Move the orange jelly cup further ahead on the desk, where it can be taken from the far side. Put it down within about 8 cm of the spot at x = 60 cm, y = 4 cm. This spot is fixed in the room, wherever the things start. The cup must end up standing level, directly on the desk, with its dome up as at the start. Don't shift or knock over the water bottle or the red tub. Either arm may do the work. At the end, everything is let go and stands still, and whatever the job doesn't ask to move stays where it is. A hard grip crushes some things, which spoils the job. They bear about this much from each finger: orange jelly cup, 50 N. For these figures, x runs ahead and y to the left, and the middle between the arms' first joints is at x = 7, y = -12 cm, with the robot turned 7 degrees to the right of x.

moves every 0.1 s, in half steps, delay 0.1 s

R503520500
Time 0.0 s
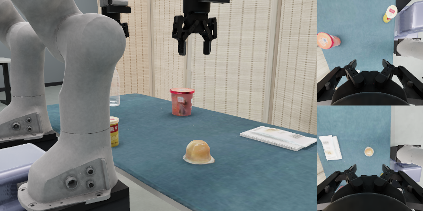C513 R522510472500600500420500441085e427425402 L449509572500600501418501442085e353425502

R504540498
R509576495
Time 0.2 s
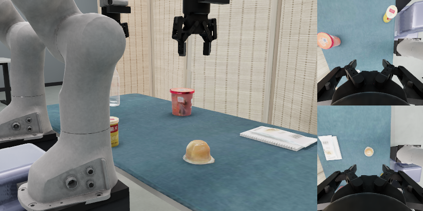C513 R522513472500600500419500441085e428424402 L449509572500600501418501442085e353425502

R514596493
R516616493
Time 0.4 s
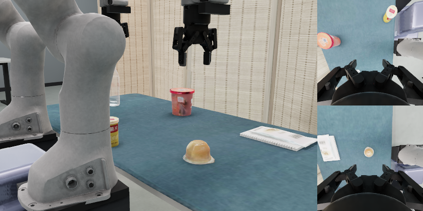C513 R523523471499600500419499441085e431423405 L449509572500600501418501442085e353425502

R518624494
R521628494
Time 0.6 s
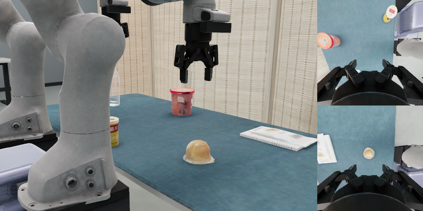C513 R524535470499600500419499441085e438420409 L449509572500600501418501442085e353425502

R521628494
R517612496
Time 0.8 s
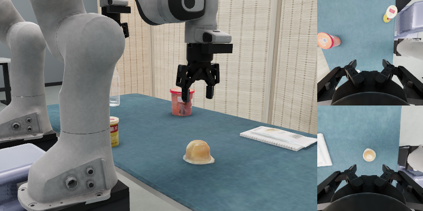C513 R526549470499600500419499441085e447418416 L449509572500600501418501442085e353425502

R510598498
R506566499
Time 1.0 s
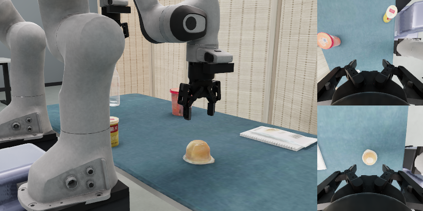C513 R527559469499600500419499441085e457417422 L449509572500600501418501442085e353425502

R506546499
R504520501
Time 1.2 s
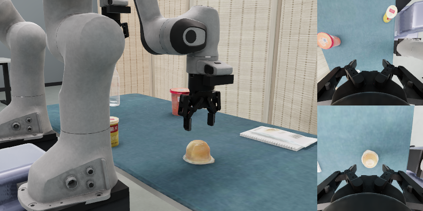C513 R527564469500600500419499441085e462417426 L449509572500600501418501442085e353425502

R503506500
hold
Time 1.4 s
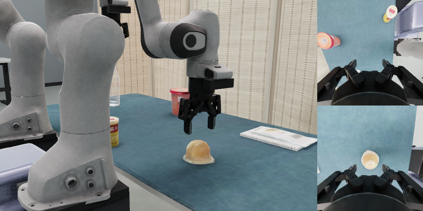C513 R527565469500600500419500441085e463417427 L449509572500600501418501442085e353425502

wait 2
R501512498
R500526497
R498548496
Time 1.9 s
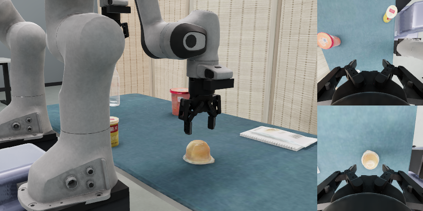C513 R527567469500600500419500441085e465418428 L449509572500600501418501442085e353425502

R497560495
R500560497
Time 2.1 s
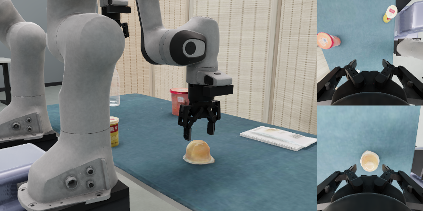C513 R527573468500600499420499441085e471419432 L449509572500600501418501442085e353425502

R503554500
R503540503
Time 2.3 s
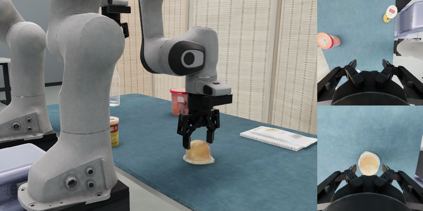C513 R527578468500600500420500441085e477421436 L449509572500600501418501442085e353425502

R502530504
R500514503501500498460
